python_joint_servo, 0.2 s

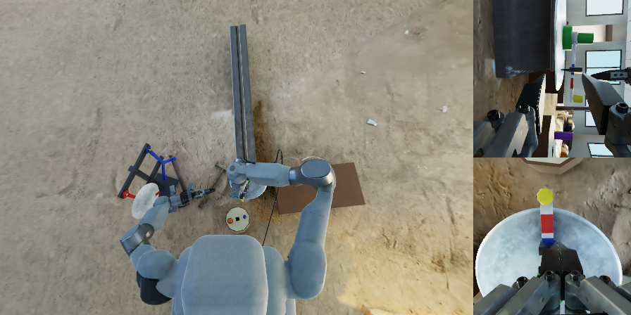R joints 18 71 -85 91 -11 0 -67, 384 -40 209, -3 -7 -100, 25 97 -8, 0. L joints 44 -56 26 -37 -84 34 74, 401 122 151, 29 -95 -7, 0 -7 100, 33. Camera 79 -26 1516, 36 1 -93, 0 -100 -1
right.servo_j([0.308, 1.234, -1.491, 1.588, -0.188, -0.008, -1.168])
right.gripper.move(0.000)
left.servo_j([0.769, -0.979, 0.458, -0.653, -1.464, 0.593, 1.294])
left.gripper.move(0.033)

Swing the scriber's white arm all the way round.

right.servo_j([0.297, 1.262, -1.517, 1.635, -0.248, -0.103, -1.157])
left.gripper.move(0.034)
